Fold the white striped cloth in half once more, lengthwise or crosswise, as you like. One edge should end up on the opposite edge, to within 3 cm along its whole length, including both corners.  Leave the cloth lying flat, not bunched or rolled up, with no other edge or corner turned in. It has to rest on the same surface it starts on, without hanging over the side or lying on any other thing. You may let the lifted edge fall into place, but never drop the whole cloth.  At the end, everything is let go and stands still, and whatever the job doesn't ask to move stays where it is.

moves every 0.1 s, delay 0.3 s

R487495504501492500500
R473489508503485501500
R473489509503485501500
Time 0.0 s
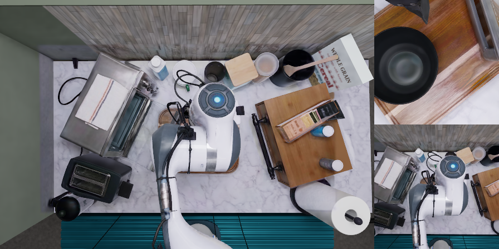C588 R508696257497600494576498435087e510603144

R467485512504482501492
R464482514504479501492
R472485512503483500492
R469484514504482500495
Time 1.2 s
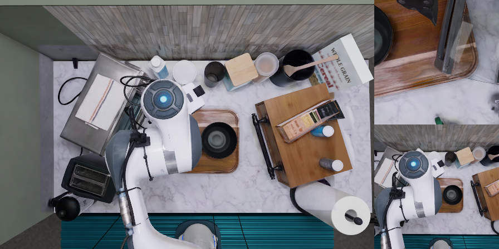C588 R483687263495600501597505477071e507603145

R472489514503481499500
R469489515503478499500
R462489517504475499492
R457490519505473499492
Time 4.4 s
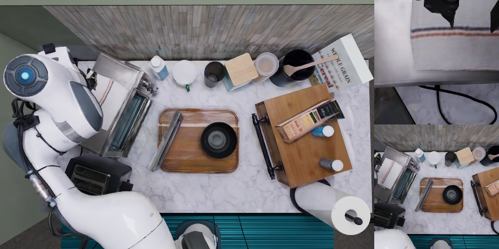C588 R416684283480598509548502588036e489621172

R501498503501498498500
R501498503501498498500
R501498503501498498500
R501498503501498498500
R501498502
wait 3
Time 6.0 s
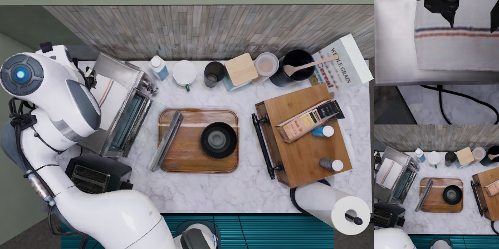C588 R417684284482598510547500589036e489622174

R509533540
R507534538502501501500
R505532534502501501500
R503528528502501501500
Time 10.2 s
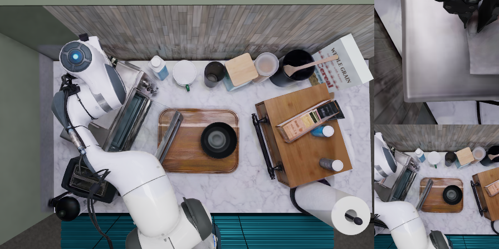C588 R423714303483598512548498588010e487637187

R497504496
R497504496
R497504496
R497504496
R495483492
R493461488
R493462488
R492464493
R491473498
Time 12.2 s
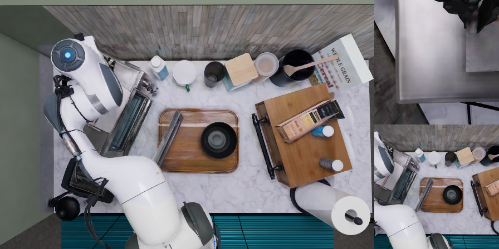C588 R423707299484598509547499588010e488635185

R493492503
R493493503
R493493503
R493493503
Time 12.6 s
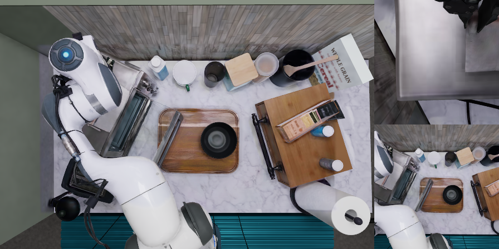C588 R423706299483598509547499588010e487635185

R493493503
R493493503
R494494503
R495496503
R497499503
R498501502
R499502501
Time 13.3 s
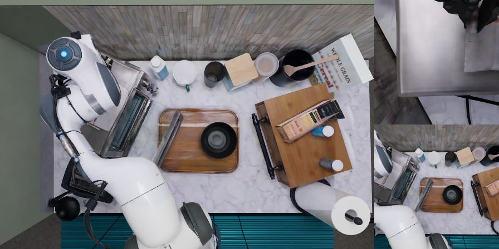C588 R422704300482598510547500588010e487635185

R499502501
hold
hold
hold
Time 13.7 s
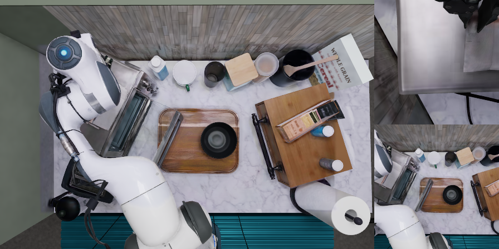C588 R422704300482598510548500588010e487635185

hold
R493483490507500496491
R487464480513500493491
R484455470520501488491
R490454461524501484491
R496465455526501482491
R502477453527501481491
R505490454526501482491
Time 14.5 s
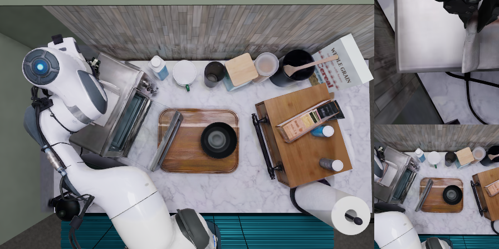C588 R411694296486596523548486586009e485628177

R504498455526500482491
R502505455525499483491
R499509456525499484491
R503508466519498488491
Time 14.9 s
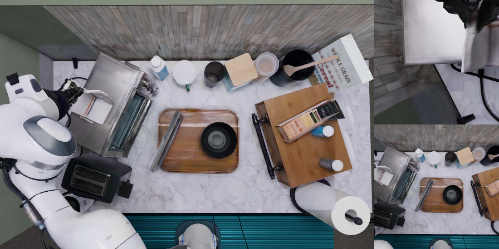C588 R406687286501590544547461579009e483617163

R502513468515497491491
R504516471512497492491
R504516472511498493491
R503520472508498494491
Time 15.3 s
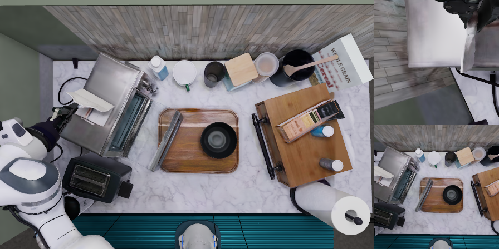C588 R401690273513578562541439568009e481612154

R504521474506498495491
R505519479505497496491
R506517484504497496491
R506514487504497496491
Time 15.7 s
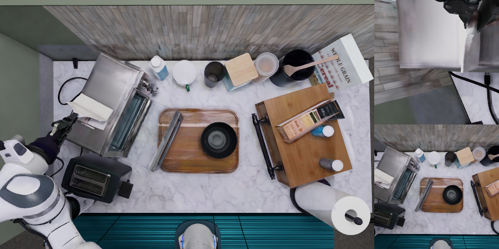C588 R397697265516572567539433563009e480612151

R507509492503497497491
R507509495503497497491
R507509497503497497491
R507510497504497497491
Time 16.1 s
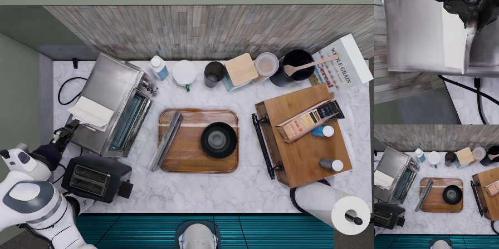C588 R396703260517572568538432562009e479612150

R506511497504497497491
R505511497503497497491
R505511497503497497491
R506509498503496497491
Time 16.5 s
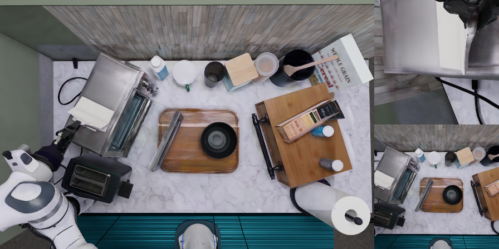C588 R396705260517571568539432562009e478612150

R506507498503496498491
R506505498503496498491
R506504498503496498491
R506503498503496498491
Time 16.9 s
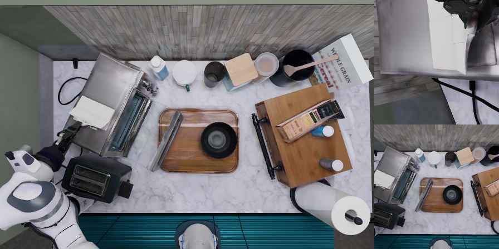C588 R396707259518571568538431562009e477613151

R506503498502496498491
R506503498502496498491
R506503498502496498491
R506503498502496498491
R506503498502496498491
R505503498502497498491
R505501498
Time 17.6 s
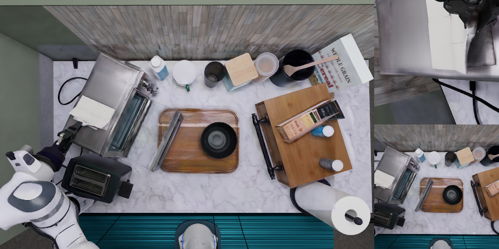C588 R396707259518571568538431561009e477613151

R505499498
R504498498
R504498498
R504498498
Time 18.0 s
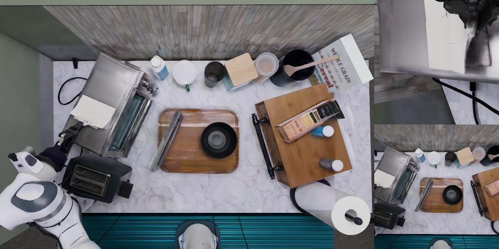C588 R397709259517569570535429561009e477613151

R504498498
R504498498
R503498499
R502498500
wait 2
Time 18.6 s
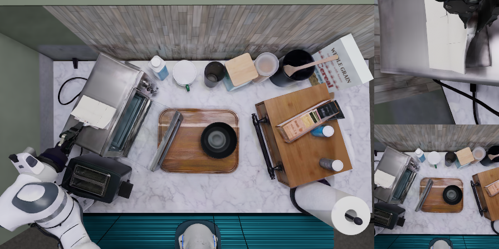C588 R397708259517569570535429561009e478612150

R499499502
R499499503
R499499502
R499498502
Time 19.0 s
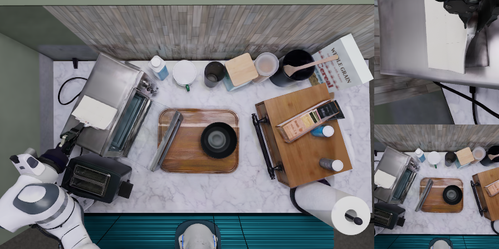C588 R398708258517569570535429561009e478612150

R499499502
R499499502
R499499502500500500528
R499499502500500500528
R499499502500500500528
R499498502500500500517
R499499502
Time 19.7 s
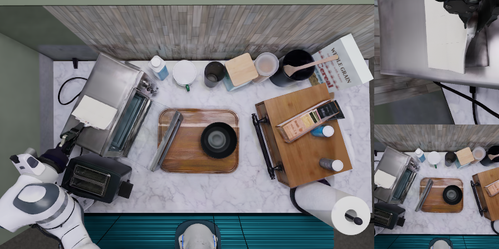C588 R398708258517569570535429561014e478612150

R499499502
R499499502
R499499502
R499499502
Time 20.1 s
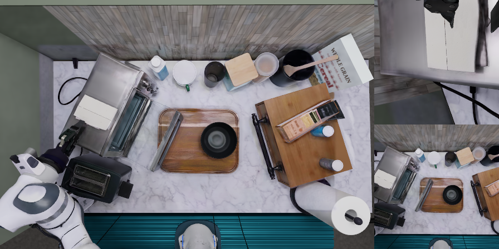C588 R398708258517569570535429561037e478612150

R498499502
R498499502
R498499501
R494490494
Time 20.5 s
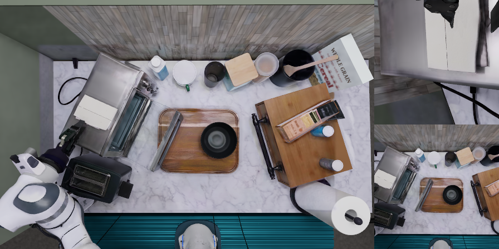C588 R398708259517569570535429561037e479611149

R490481487
R488467483
R489457480
R492449481
R495447483497501498500
R497464486496501498500
R498482489496501498500
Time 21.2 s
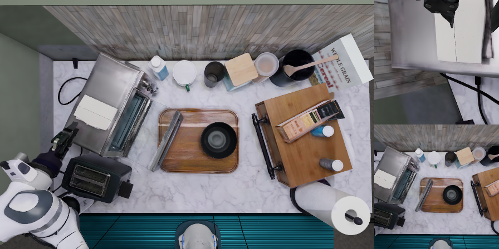C588 R395699256515567572536428559037e480610147

R499498490495501498500
R499506491495501497500
R498507491494501497500
R498507491494501497500
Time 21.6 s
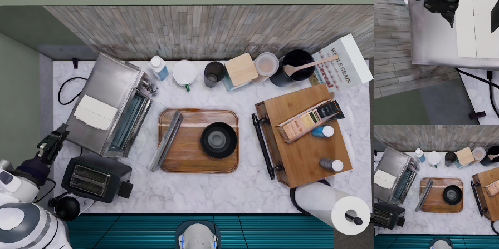C588 R394686255515566574536427558037e483608143

R498507491494501497500
R498507491495501498500
R498507491495501498500
R496505493496501498500
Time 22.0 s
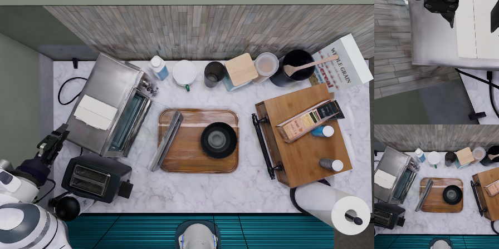C588 R395686254515566574536427558037e483608143

R497505494496501498500
R496504495496501498500
R496504495496500499500
R496504496496500499500
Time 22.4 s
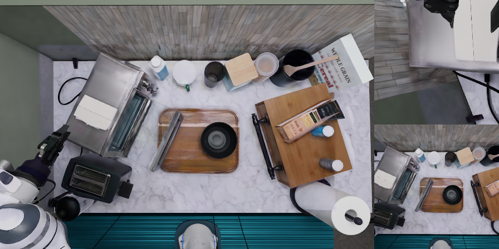C588 R395687254515567573536428559037e483608143

R496504496497500499500
R496504496497500499500
R496504496497501499500
R496504496497501499500
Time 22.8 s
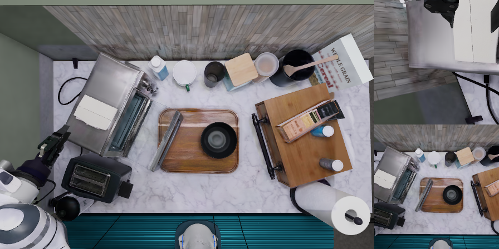C588 R395687253516567572536428559037e483608143

R496504496497501499500
R496504496497501499500
R496504496497501499500
R495503497497500499500
R495502498
R497502500
R499501501
R499501500
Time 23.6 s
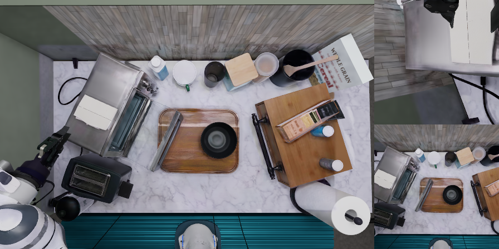C588 R394688252516569571535429561037e483608144

hold
hold
hold
hold
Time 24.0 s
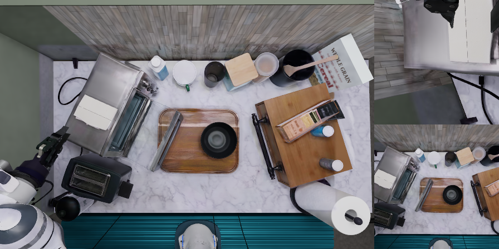C588 R394688252516569571535429561037e482608144

done
